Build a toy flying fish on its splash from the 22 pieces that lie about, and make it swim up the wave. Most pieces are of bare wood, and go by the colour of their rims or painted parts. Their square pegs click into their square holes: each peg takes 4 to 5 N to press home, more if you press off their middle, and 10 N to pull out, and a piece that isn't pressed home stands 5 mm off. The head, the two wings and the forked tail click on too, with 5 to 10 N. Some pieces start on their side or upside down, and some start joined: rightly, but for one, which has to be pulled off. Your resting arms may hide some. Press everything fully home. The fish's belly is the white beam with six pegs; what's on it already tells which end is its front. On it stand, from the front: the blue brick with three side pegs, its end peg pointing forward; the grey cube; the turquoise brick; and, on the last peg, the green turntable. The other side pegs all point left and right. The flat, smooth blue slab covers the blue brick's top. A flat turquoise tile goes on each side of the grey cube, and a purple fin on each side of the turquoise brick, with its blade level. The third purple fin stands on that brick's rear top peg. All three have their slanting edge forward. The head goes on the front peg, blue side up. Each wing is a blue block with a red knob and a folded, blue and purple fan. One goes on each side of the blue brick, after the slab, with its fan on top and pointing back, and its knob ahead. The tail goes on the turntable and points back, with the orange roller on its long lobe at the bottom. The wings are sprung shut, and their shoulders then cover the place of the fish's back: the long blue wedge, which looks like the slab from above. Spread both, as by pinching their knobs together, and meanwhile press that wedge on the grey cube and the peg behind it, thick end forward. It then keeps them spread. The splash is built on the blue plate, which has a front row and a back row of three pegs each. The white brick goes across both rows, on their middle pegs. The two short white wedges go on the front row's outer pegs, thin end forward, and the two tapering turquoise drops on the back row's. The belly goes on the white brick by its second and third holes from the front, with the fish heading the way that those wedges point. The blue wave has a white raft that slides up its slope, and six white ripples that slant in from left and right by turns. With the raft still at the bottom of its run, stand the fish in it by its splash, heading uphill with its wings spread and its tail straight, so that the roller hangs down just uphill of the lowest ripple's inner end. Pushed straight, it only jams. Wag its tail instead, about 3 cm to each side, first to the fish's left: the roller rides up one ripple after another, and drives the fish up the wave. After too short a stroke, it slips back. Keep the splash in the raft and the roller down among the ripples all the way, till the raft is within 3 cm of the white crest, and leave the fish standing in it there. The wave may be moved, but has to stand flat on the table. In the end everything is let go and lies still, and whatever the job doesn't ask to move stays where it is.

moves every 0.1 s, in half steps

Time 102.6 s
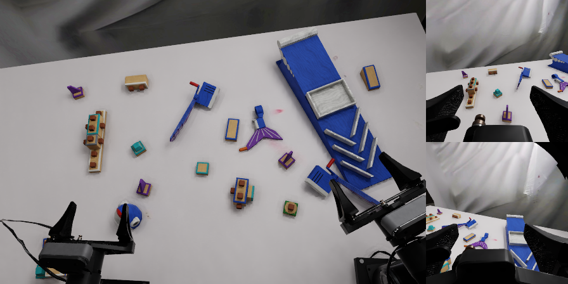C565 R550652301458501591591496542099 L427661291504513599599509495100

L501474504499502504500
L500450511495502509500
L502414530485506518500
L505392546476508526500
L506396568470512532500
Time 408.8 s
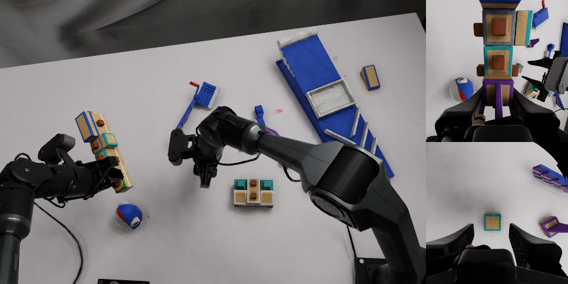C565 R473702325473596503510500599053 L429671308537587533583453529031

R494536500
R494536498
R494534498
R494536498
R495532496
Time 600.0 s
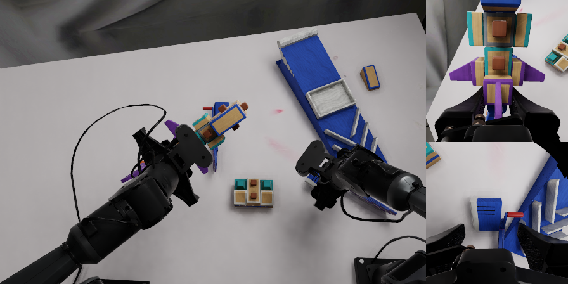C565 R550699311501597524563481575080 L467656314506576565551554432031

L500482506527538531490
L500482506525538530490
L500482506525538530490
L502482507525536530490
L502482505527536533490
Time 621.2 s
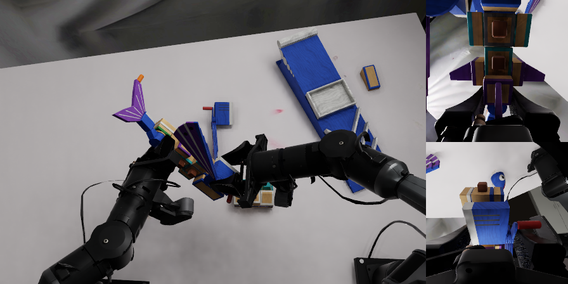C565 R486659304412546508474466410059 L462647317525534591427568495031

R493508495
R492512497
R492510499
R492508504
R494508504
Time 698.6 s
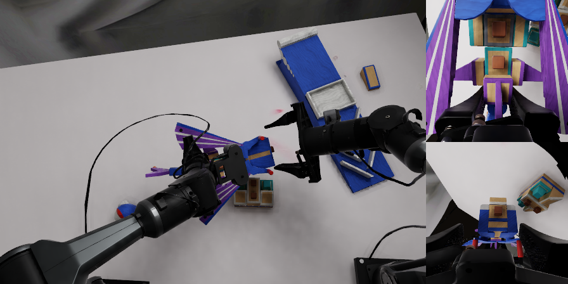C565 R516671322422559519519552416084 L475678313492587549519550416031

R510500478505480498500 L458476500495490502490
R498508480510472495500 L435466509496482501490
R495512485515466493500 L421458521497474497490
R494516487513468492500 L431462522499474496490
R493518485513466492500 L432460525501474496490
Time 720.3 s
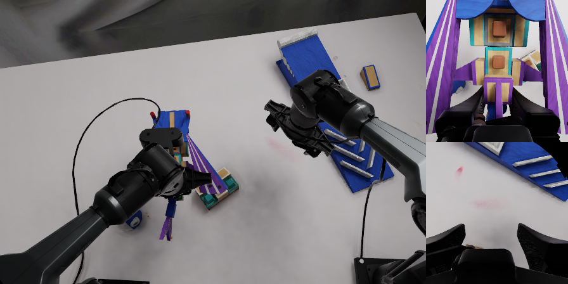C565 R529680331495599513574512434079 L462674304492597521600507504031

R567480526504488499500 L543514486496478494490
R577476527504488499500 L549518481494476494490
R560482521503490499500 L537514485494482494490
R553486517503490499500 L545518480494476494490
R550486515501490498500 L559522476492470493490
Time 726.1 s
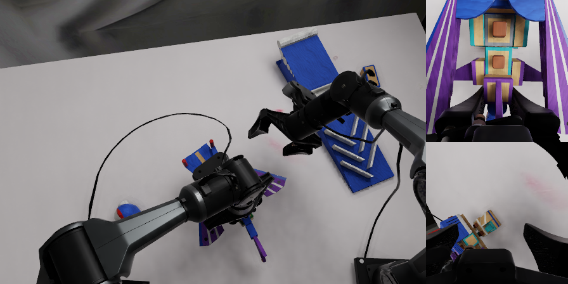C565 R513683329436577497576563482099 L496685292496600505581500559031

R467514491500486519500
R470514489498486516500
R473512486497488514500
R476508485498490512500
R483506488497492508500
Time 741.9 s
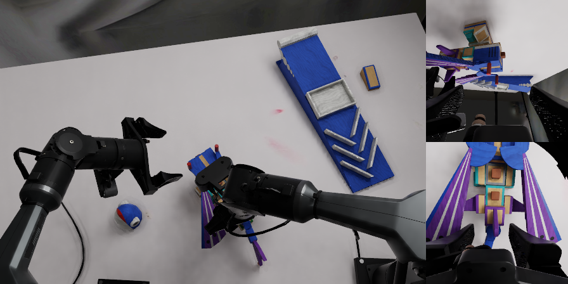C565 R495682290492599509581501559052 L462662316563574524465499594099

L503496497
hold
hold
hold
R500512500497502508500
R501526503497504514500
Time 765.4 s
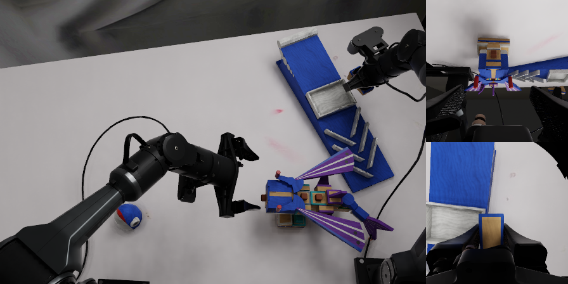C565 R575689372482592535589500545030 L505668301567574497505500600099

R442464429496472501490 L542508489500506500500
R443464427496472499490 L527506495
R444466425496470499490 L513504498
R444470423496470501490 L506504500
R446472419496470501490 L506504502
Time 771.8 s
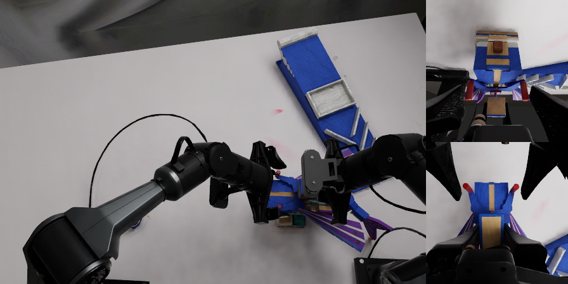C565 R533675297459591502508501600030 L520676298562578495506502600099

L499502497500502500460
L500502500500502500460
L498502499500502500460
L498502499500502500460
L498502499500502500468
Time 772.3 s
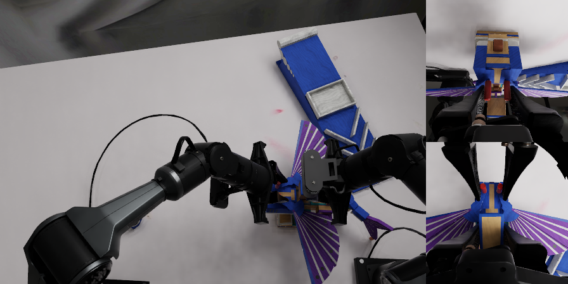C565 R533675297459591502508501600030 L520677298562578495506502600029

L498500499500502500485
hold
hold
hold
hold
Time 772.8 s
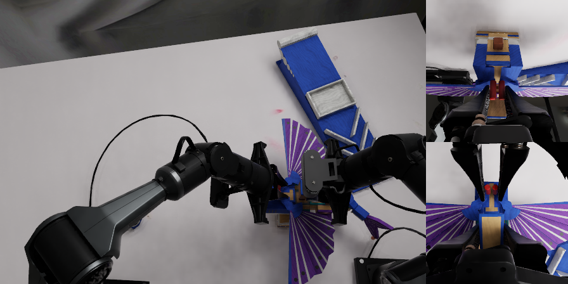C565 R533675297459591502508501600030 L520677298562578494507502600021

hold
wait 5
R500506500
R499512497499500497490
R499516497
R499514502
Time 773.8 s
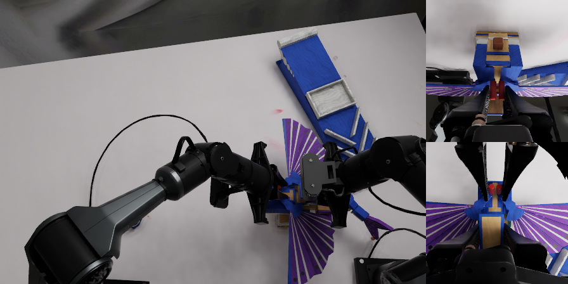C565 R532676296459591501507502600030 L520677298562578494507502600021

R502510507
R502506507
R500504506
R500504506
R502504507
R502504507
R502504507
R502504507
R502504507
R502504507
R502504507
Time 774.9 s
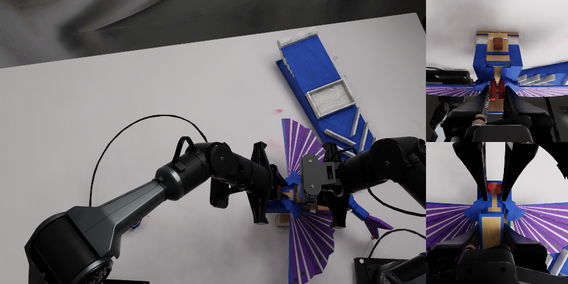C565 R532677296459591502507502600030 L520677298562578494507502600021

R502504505
R501504503
hold
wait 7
R504498501501502498490
R507494505499502497490
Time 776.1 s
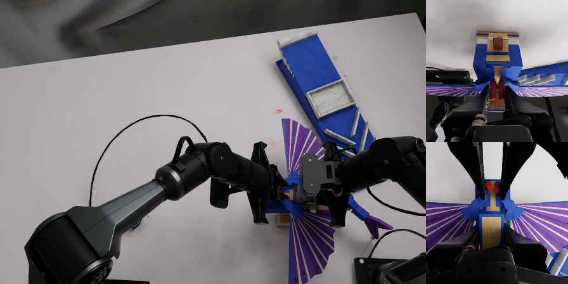C565 R533677297460592502508502600031 L520677298562578494507502600021

R505494504
R502494501
R501492503
R501492503
R499492504
R499492504
R499492502
R499492502
R499492502
R499492502
R499492504
R499494502
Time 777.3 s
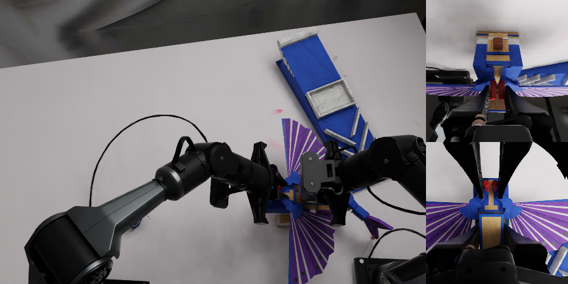C565 R533677297460592502509501600031 L520677298562578494507502600021

R500496500
hold
hold
hold
hold
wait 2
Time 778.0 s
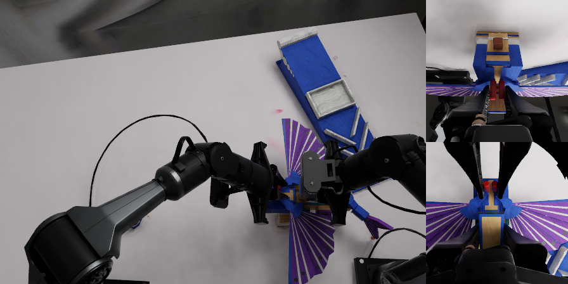C565 R533677297460592502509502600031 L520677298562578494507502600021

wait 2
R500502500499498502490
R500508500
R498512499
R495516496
R493518495
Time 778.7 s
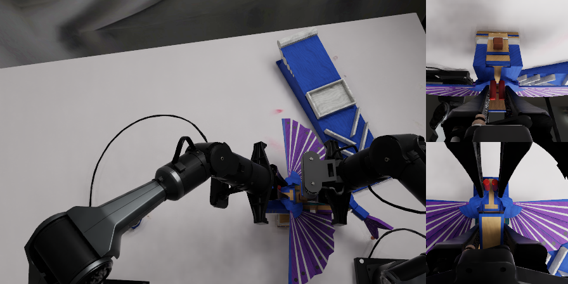C565 R534678297461592501508502600031 L520677298562578494507502600021

R493522495
R494524498
R494518498
R494514498
R495510496
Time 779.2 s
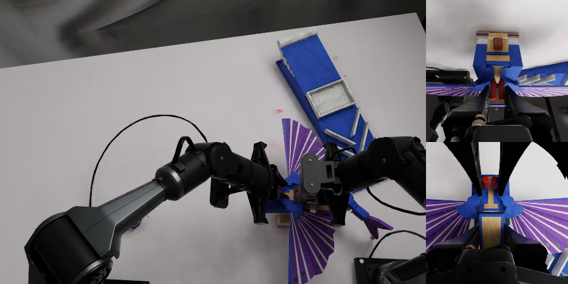C565 R533680297460592501508502600031 L520677298562578494507502600021

R495508496
R495508496
R495508496
R495508496
R495508496
R497508497
R496506499
R498504499
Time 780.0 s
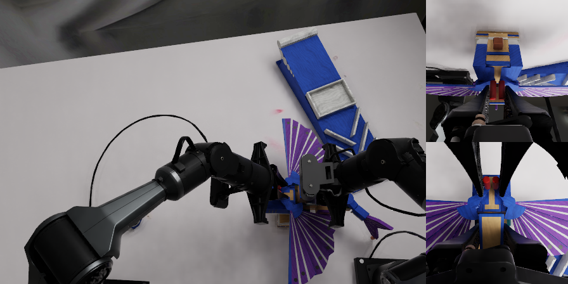C565 R533680297460592501508502600031 L520677298562578494507502600021

hold
hold
R498506499
R498508499499502502490
R498510499
R498510499
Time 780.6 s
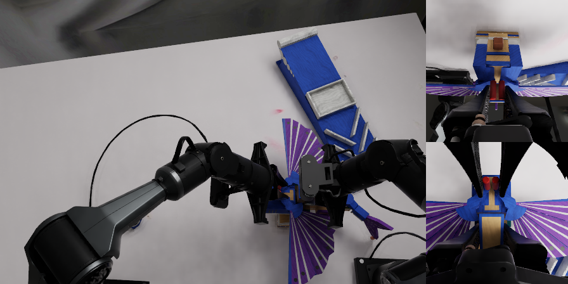C565 R533681297459591501509502600031 L520677298562578494507502600021

R500510500
R501510498
R501510498
R501508498
R501508498
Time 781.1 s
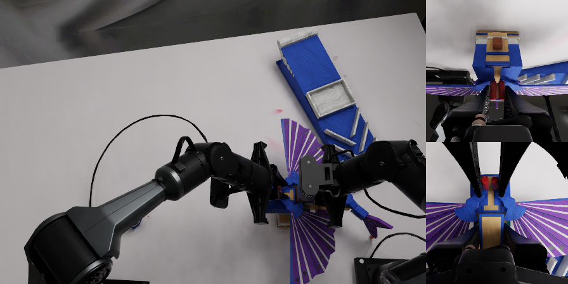C565 R532682297459591502509502600031 L520677298562578494507502600021

R501508498
R501508496
R501508496
R501508496
R501508496
R501508496
R501506496
R501504496
R501504496
R501504496
R499504496
R499504496
R501504496
R501504498
R501504498
R501502496
R501502496
R499502496
R499504496
R501508496497500501490
R503510497497498503490
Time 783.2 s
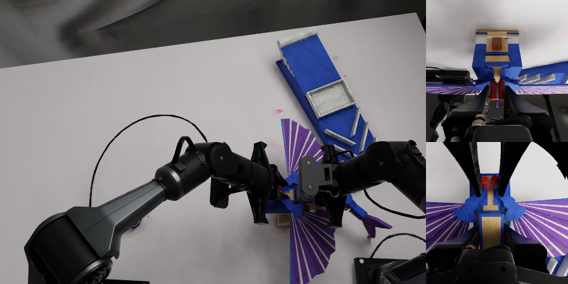C565 R532682297459591502508502600031 L520677298562578494507502600021

R501510496496498505490
R501510496
R502510494
R502508494
R502508494
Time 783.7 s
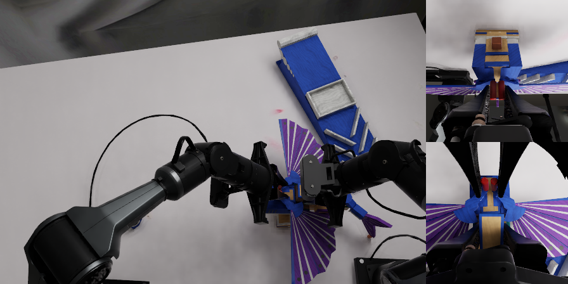C565 R532682298456590502508502600031 L520677298562578494507502600021

R504508495
R506508496
R506506496
R506506496
R506506496
R506506496
R506506496
R506504496
R506504496
R505504498
R506504496
R506504496
R506500496
R506494496
R505484498
R506472500
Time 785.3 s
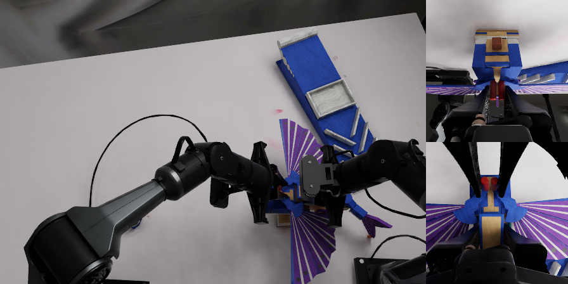C565 R532683297456590500508504600031 L520677298562578494507502600021

R506472500
R506476502
R504478506
R504480506
R504480506
R504480508506500500490
R504480508506500500490
R504478508506500500490
R504480508506498500490
R502480507506498500490
R502480507506498500490
R504480508
R504480508506498500490
R504472506506498500490
R504466508506500500490
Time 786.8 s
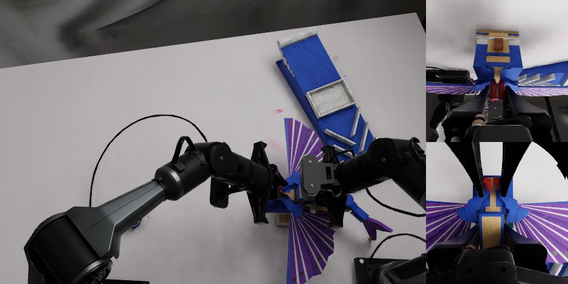C565 R532682296457590499508505600031 L520677298562578494507502600021

R504460508506500500490
R504458508506500500490
R499456508506500502490
R497456509508500503490
R497462509508500503490
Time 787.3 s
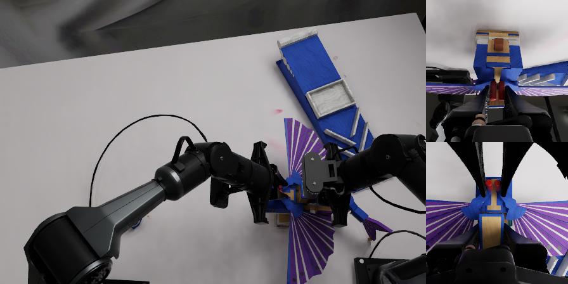C565 R533678296458591498508505600031 L520677298562578494507502600021

R497470509508500503490
R497474508506500502490
R497474508506500502490
R497474508507500505490
R497476509507500505490
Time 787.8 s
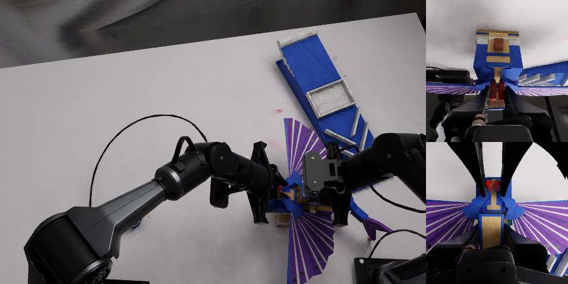C565 R534678297458591498508506600031 L520677298562578494507502600021

R497476509508500503490
R495476507507498505490
R495476507507498505490
R495476507507498505490
R494476506507500505490
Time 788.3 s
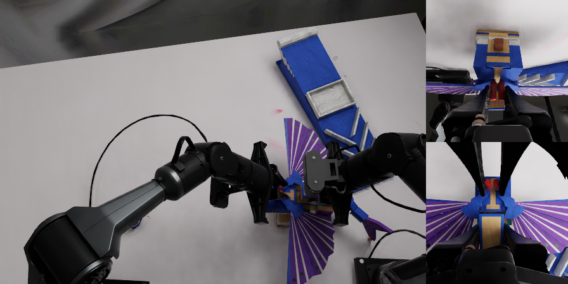C565 R534678297458591499508505600031 L520677298562578494507502600021

R494476506507500505490
R494476506505500504490
R494468506505500504490
R494462506507500505490
R494456506507498505490
R495454507508500503490
R497452508508500503490
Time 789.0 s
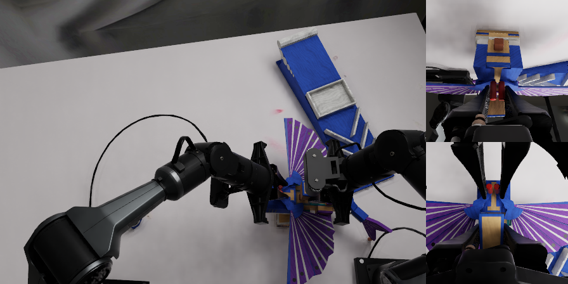C565 R533675297458591498508505600031 L520677298562578494507502600021

R497454508508500503490
R498462506506498502490
R498468506506500502490
R498472506508500503490
R497474508508500503490
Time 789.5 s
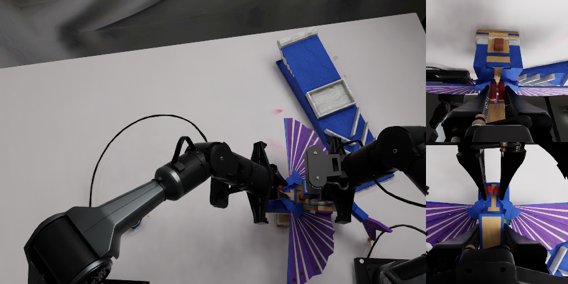C565 R533673297458591498508506600031 L520677298562578494507502600021

R497476508508500503490
R497476508508500503490
R497476508508500503490
R497476508508500503490
R497476508508500503490
R496480505
R497486501
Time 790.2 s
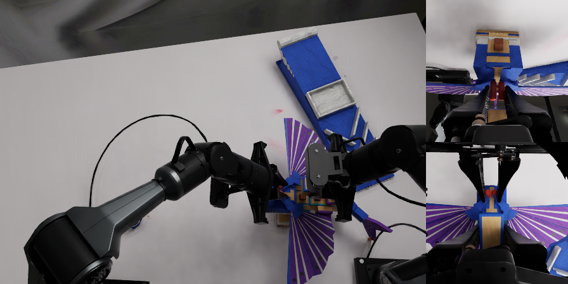C565 R533670298457590501508503600031 L520677298562578494507502600021

R500494500
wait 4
R499510497
R499520497
R499528497
R501522498
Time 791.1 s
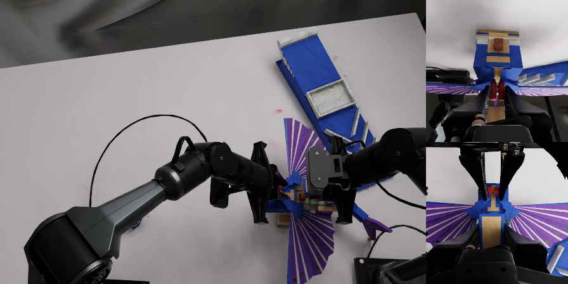C565 R534672297458591500508503600031 L520677298562578494507502600021

R498520499502502501490
R496520501
R496524499504502501490
R496524499
R496524499
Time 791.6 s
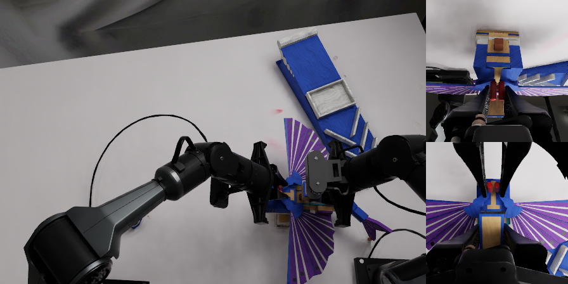C565 R534676296458591502509502600031 L520677298562578494507502600021

R496516501
R494510500
R494506500
R496506501
R496506499
R496506499
R496506499
R496506501
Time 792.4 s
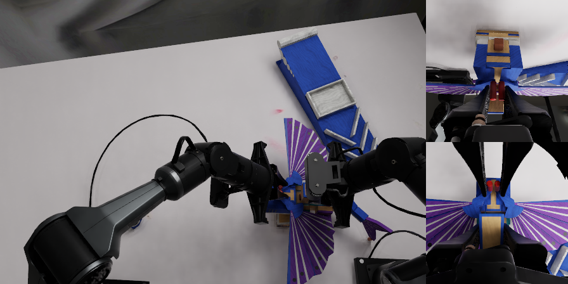C565 R534677296458591502508502600031 L520677298562578494507502600021

R496506501
R496504501
R496504499
R498504499
R498504499
R497504501
R497504501
R497504501
R498504499
R497504501
R498504499
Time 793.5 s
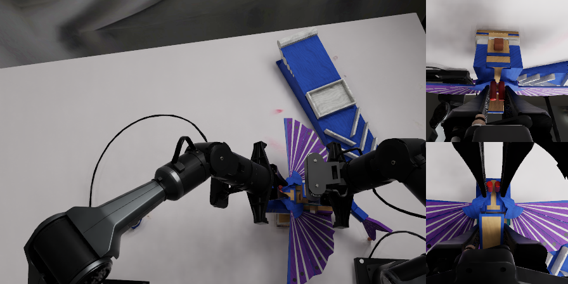C565 R534677296457590502509501600031 L520677298562578494507502600021

hold
R497504501
R499502504499502502490
R499502504
R497504501
R499504502
R499504502
R499504502
R499504502
R499504502
R499504502
R499504502
R499504502
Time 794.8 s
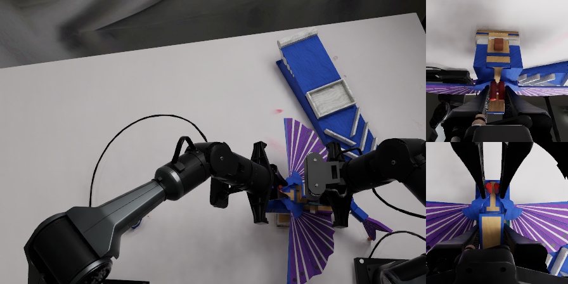C565 R533677297457590503509501600031 L520677298562578494507502600021

R500504500
hold
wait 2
R500506500501500498490
R500510500501500496490
R497514501
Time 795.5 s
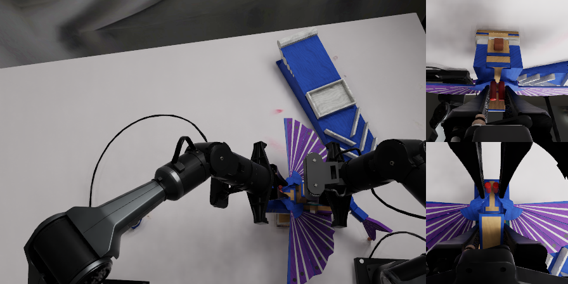C565 R533678297457590503509501600031 L520677298562578494507502600021

R500516500
R500516500
R498514499
R498516499
R498516499
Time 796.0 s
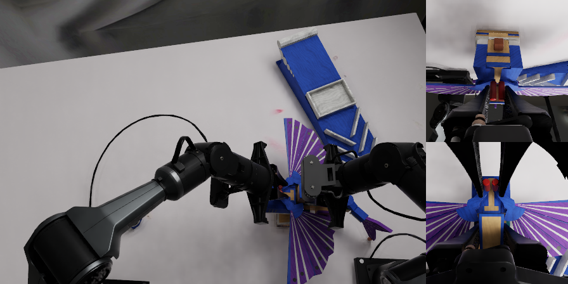C565 R533681297458591504510501599031 L520677298562578494507502600021

R498512499
R498506499
hold
hold
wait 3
R499496497
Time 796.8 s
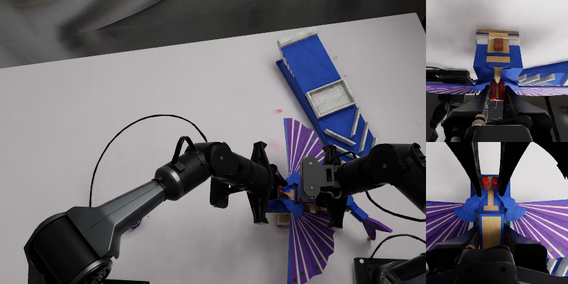C565 R533682297458591504510500600031 L520677298562578494507502600021

R501490498
R501490498
R503492499497500503490
R502492501
R502492501
R501492498
R501494498
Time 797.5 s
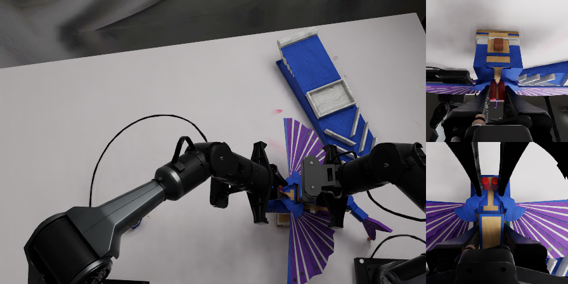C565 R533682297457590503509501600031 L520677298562578494507502600021

R501494498
R501494498
R501494498
R501494498
R500494500
R499494502
R499494502
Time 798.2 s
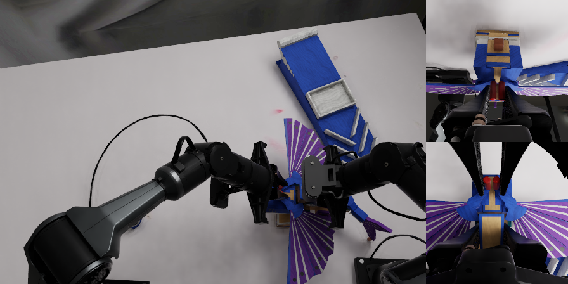C565 R533681297457590502509502600031 L520677298562578494507502600021

R499494504
R499494504
R499492504
R499488504
R499490504
R501496503
R501498503
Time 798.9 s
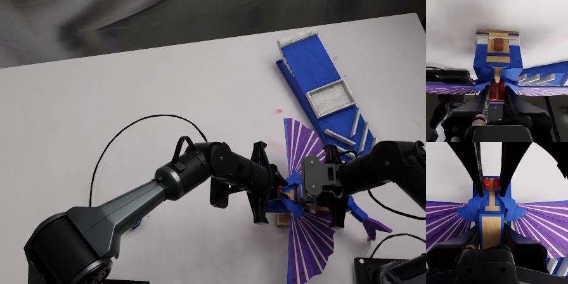C565 R533681297457590502509502600031 L520677298562578494507502600021

R501498503
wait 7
R499502502
R502506501500502500490
R502510501
R501512498
R501512498
R500512500
R500512500
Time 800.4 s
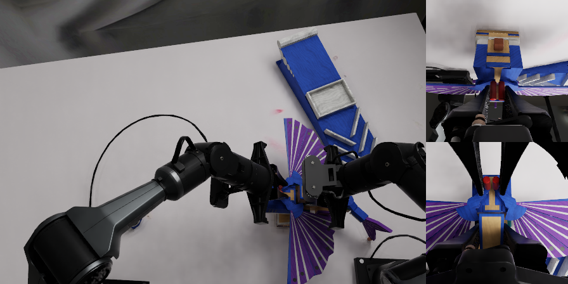C565 R533681297457590502510502599031 L520677298562578494507502600021

R500510500
R501508498
R501508498
R501508498
R501508498
R501508498
R501508498
R501508498
R501508498
